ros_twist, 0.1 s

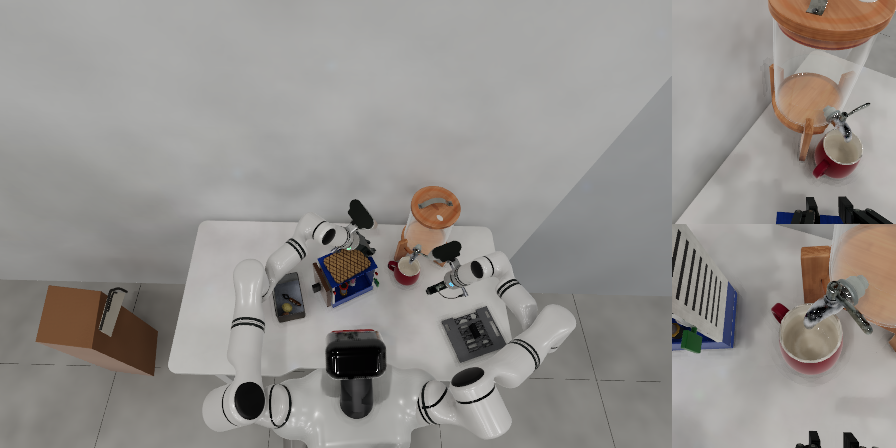R 379 -292 119, 16 20 -97, 37 -92 -12, 25. L 487 -78 235, 26 -47 -85, -87 -48 0, 25. Camera -93 44 1396, 50 -1 -87, -3 -100 0

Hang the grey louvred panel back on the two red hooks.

right_twist: {linear: {x: -0.021, y: -0.045, z: -0.001}, angular: {x: -0.07, y: 0.08, z: -0.03}}
right_gripper: {position: 0.026}
left_twist: {linear: {x: 0.000, y: 0.000, z: 0.000}, angular: {x: 0.00, y: 0.00, z: 0.00}}
left_gripper: {position: 0.026}
